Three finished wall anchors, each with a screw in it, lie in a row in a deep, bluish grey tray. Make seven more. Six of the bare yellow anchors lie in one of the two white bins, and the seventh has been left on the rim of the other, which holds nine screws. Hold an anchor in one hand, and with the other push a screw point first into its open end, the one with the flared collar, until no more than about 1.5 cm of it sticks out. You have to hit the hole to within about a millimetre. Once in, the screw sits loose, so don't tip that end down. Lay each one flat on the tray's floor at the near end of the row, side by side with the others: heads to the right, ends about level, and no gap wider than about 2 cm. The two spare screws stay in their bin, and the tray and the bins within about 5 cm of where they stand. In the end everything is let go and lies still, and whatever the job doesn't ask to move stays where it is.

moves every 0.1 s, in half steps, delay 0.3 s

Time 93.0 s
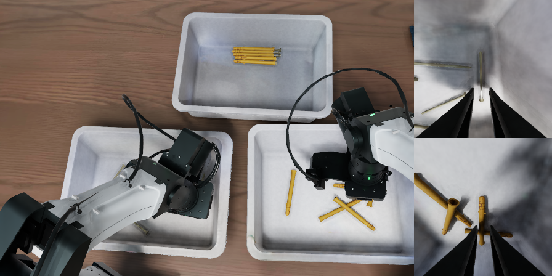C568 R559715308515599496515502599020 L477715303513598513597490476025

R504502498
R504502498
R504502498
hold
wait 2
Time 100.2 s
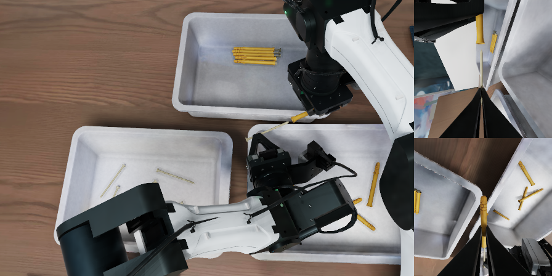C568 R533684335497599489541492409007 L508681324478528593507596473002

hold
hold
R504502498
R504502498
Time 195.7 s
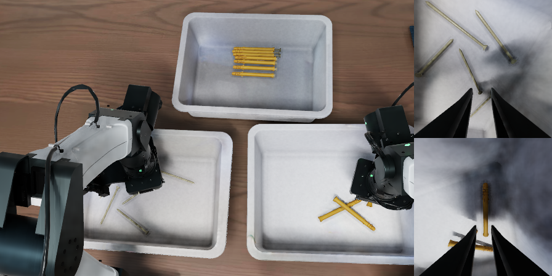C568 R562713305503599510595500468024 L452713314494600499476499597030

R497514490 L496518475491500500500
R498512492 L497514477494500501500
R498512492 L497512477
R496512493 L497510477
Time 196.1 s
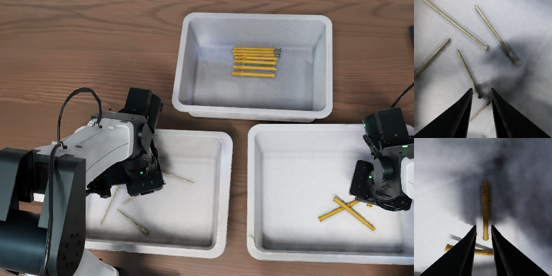C568 R562715305503599510595500468024 L452715313493600499476500597030

R497508495 L497510477
R498504496 L498506483
L499504489
L499504489
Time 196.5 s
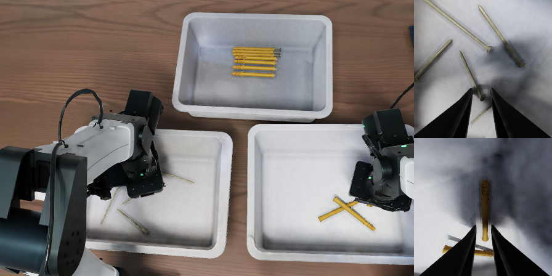C568 R562716304504600508595499468024 L451716312493600497476501597030

L499504489
L499504489
R500502500500500500476 L499502489497500499470
R500502500500500500476 L499502489497500499470
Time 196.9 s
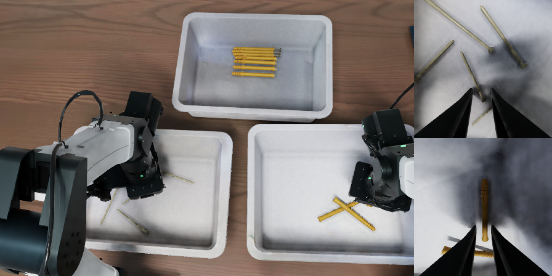C568 R562716304504600508595499468024 L451716312493600498476501597030

R504502498499500498494 L499502489496500500491
R504502498499500498494 L499504489
R504492503504500498494 L500494496500500500500
R502482508509500500494 L500484500505500497500
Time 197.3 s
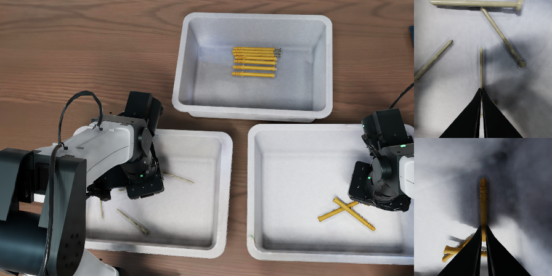C568 R562716305502600508595500469007 L451716312493600499476499597003

R502468512513500500494 L501470506510500497499
R501456515518500500494 L503458514514500497499
R499430519516502501494 L503434523513500495499
R497414515509502500494 L503416519509500495499
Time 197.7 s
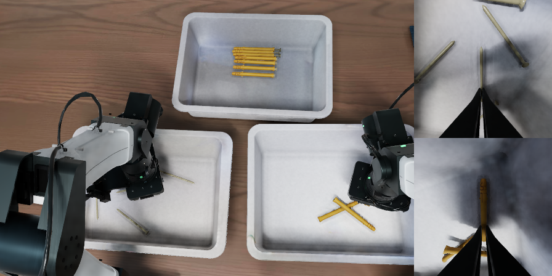C568 R562716305502600509595501469007 L451715310493600498476500597003

R483384536507512501494 L504386529508500494499
R468360560511524503494 L506362546514502493499
R453358574509538504494 L507356548515502490499
R445370576505550504494 L505358543513502491499
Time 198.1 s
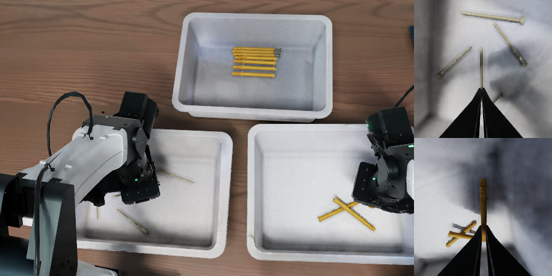C568 R561707303503600506595499468007 L451705307494600495476504597003

R439414573498556505494 L502388538511500492499
R439446569497560506494 L501414536513500491499
R440470561495562507494 L499444528512500493499
R436478559493564508494 L499462523511500494499
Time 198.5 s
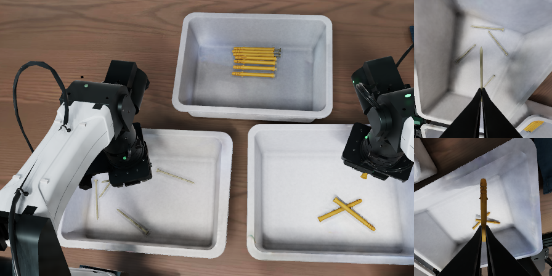C568 R553687313503600503588499453007 L452686310497600494477505597003

R433480558494564510494 L498470522512534496499
R431482557494562510494 L498472522512568496499
R430482555493562513494 L498472522511606494499
R428482556493562513494 L498472522511632494499
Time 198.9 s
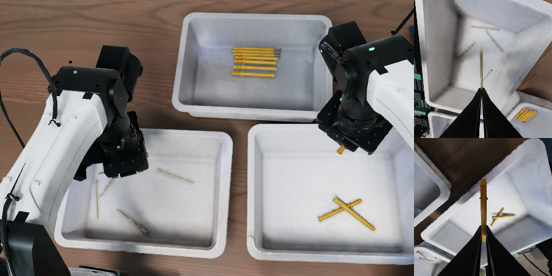C568 R544686322503600494572494431007 L452683311499600494480506598003

R439482548494554510494 L496472522511648494499
R446482540496546509494 L496472522511656494499
R465482523499532507494 L496472522511658494499
R476482515503522505494 L496472522511660494499
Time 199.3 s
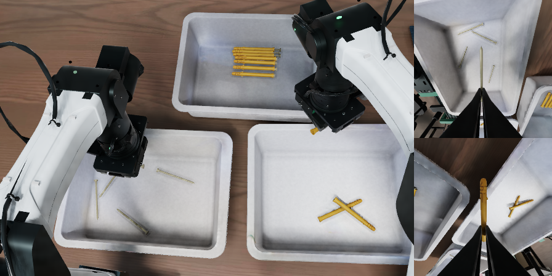C568 R534686331498599488551491415007 L452683311499600494535506594003

R486482507503514505494 L496472522511662494499
R490482507503508505494 L496472522511662494499
R492484506502506504494 L496472522511662494499
R492484506504504503494 L496472522511662494499
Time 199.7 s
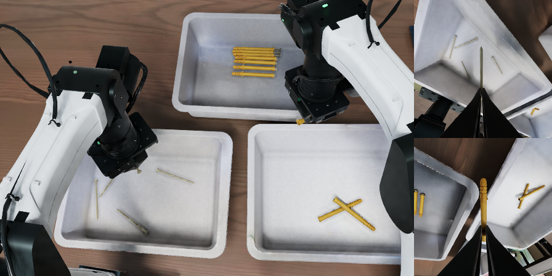C568 R531686333495599487541490409007 L452683311499600494591504542003

R494488506 L496472522511652494499
R496492502 L496472522511640494499
R496494502 L501472524514600497499
R498496501 L507472526518566500499
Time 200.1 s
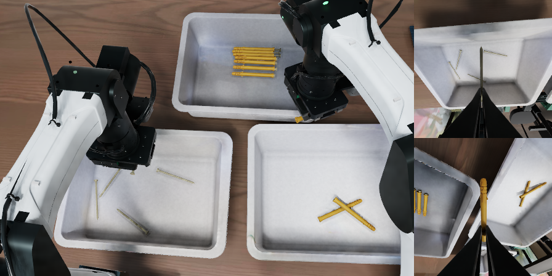C568 R530685334494599488539491408007 L453683312499600493594499467003

L521472527526544502499
L534472525534536505499
L542476523539534509499
L541482517537530514499
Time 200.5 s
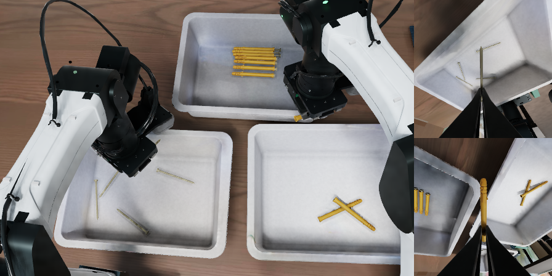C568 R530684334494599488538492408007 L454682312499600496573498431003

L539484518539528518499
L537482519540524520499
L535480520540520520499
L534478521543516520499
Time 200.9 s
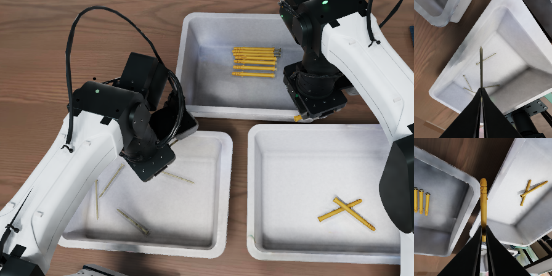C568 R530684334494599488538492408007 L463682314496599514557514419003

L533478523543514522499
L533476523546512523499
L532474526547510525499
L531472524547508525499
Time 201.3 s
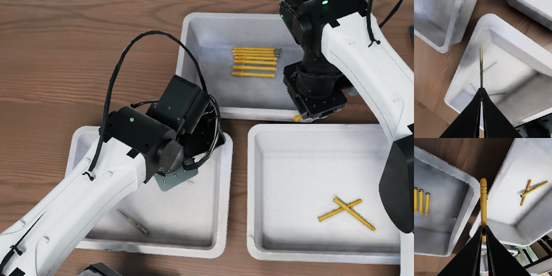C568 R530684334494599488538492408007 L472682315491594532541533415003

L530472527550506526499
L533474528549504528499
L533478528550502530499
L533476528552502529499
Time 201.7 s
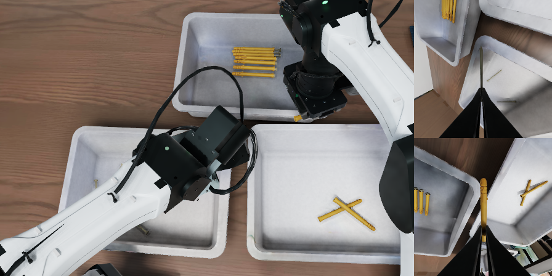C568 R530684334494599488538492408007 L480681316486584552525554420003

L533472528553500531499
L534470525554498530499
L537466528556496529499
L542460528559496525499
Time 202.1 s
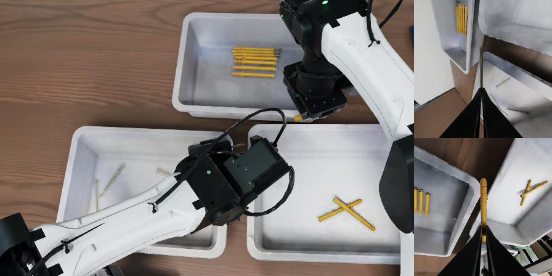C568 R530684334494599488538492408007 L487682317479569569509572431003

L554454533557496522499
L564446536555496514499
L556444534545496503499
L549448528535496497499
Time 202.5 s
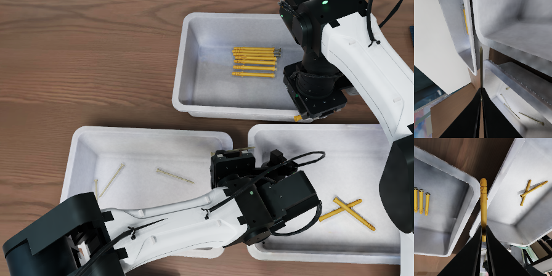C568 R530684334494599488538492408007 L493685318469549582490584446003

L546452528528496492499
L545458526521496493499
L539464522517496493499
L537468519517498493499
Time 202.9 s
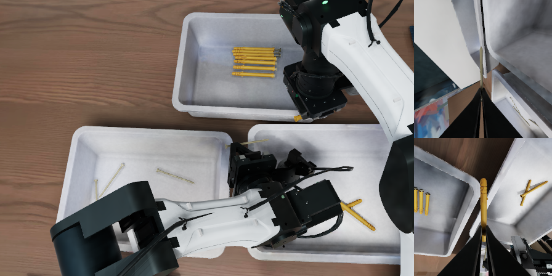C568 R530684334494599488539492408007 L499682321467536587485590458003

L534468518516498492499
L533468516515498494499
L534468518514498493499
L532470517514498493499
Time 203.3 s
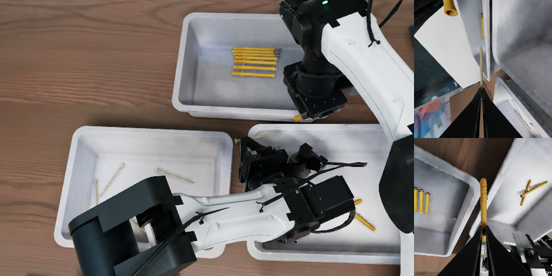C568 R530684334494599488539492408007 L503682323467533588485590460003

L526470515512498493499
L523470513512498493499
L520470512512498493499
L517470511511498492499
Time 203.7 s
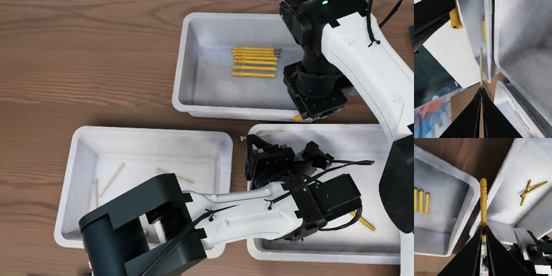C568 R530684334494599488539492408007 L505682324467533588485591461003

L517470511512498493499
L517470511512498493499
L514476509511498494499
L507486505507500496499
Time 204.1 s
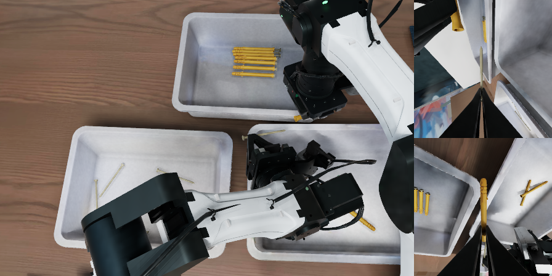C568 R530684334494599488539492408007 L506681324467532588486591461003

L504494503
hold
hold
hold
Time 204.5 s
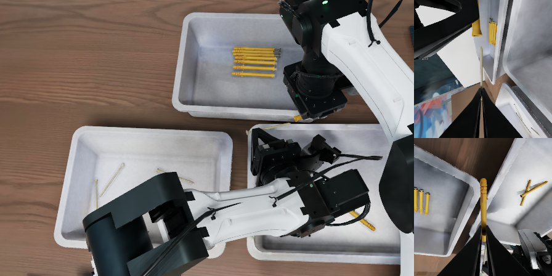C568 R530684334494599488539492408007 L507678325467529590488593465003

hold
hold
hold
hold
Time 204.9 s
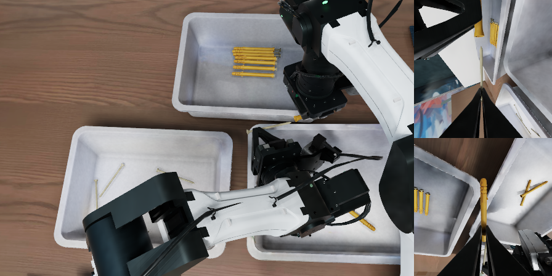C568 R530684334494599488539492408007 L508678326467529590489593466003

R499500494497508506494
R499500489494516510494
R500502487492520511494
R498504488492518511494
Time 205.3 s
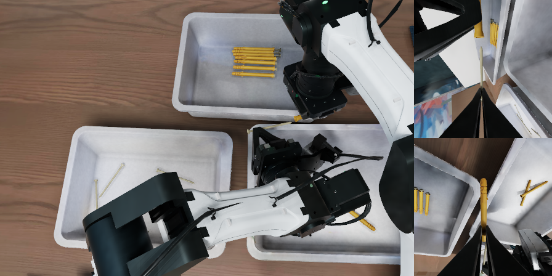C568 R530684334493599488539492408007 L508678326467529590488593466003

R501506493493516508494
R503506496496512505494
R502506499497510504494
R502506499497508504494
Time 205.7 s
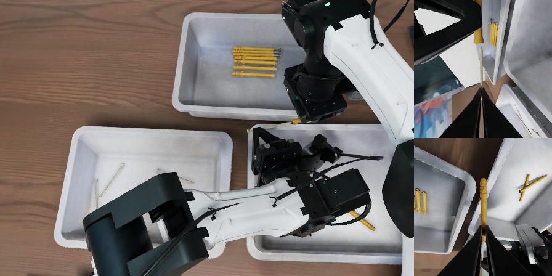C568 R529684332490599486534491407007 L508678326467529590488593466003

R502506499497508504494
R503504501496506502494
hold
hold
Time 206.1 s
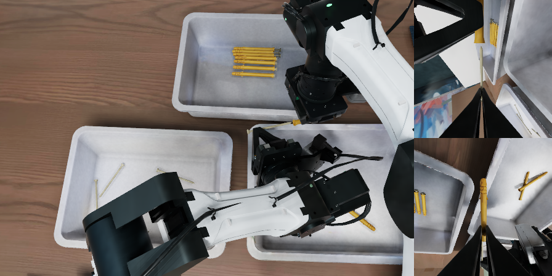C568 R529684331489598486532490406007 L508678326467529590488593466003

hold
hold
R500506504
R500508509
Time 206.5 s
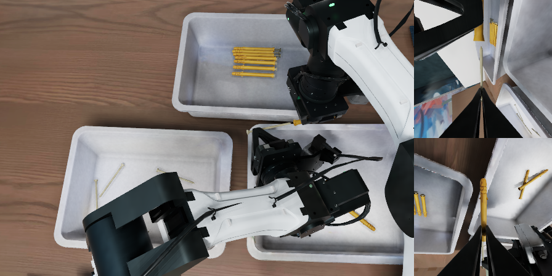C568 R530684332488598485530490405007 L508678326467529590487593465003

R501508506
R501508506
R498508505
R498508505
R498508505
R498508505
R498508505
R498508505
R500506504
R499504503
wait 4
